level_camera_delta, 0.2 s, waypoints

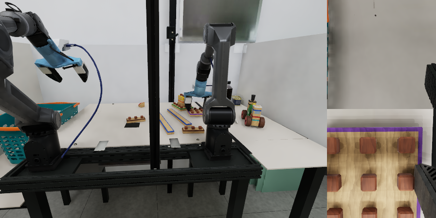R 194 283 888, -2 95 30, 100 0 6, 77. L -389 87 684, 3 74 67, 100 -3 -2, 95. Camera 318, 0 31 95, 100 0 0

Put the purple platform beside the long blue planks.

R496505501501499500460 L500500500500500500501
